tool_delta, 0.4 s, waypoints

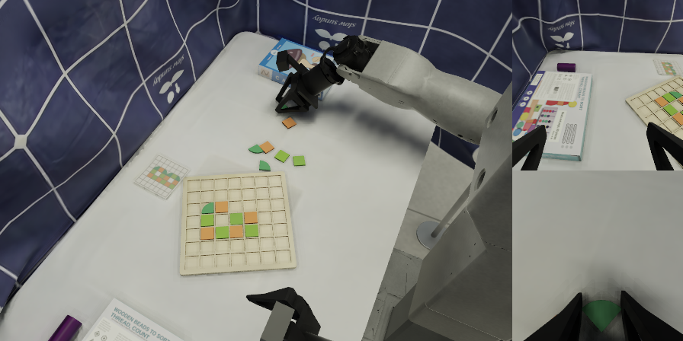R 59 737 711, -71 70 1, 10 9 99, 34. L -21 580 140, -84 36 40, 42 -1 91, 89. Camera 757, 0 82 57, 100 0 0

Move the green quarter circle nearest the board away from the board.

R502498512501500499493 L499496499500501500500
